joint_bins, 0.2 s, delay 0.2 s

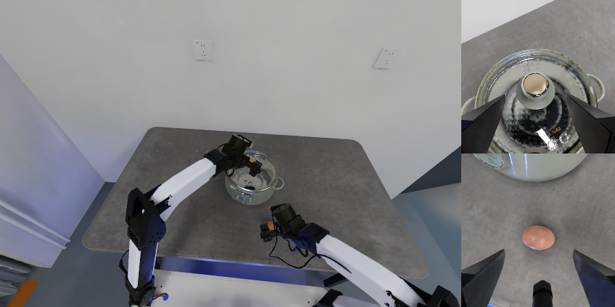R joints 39 69 41 -32 11 17, 248 -144 94, 47 16 -87, 33 -94 1, 79. L joints -37 112 106 -33 -2 1, 455 -25 232, 61 -43 -67, -59 -81 -1, 71. Camera -60 17 828, 68 5 -73, 9 -100 2

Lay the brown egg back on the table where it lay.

128 128 128 128 128 128 227 128 126 129 125 128 128 209
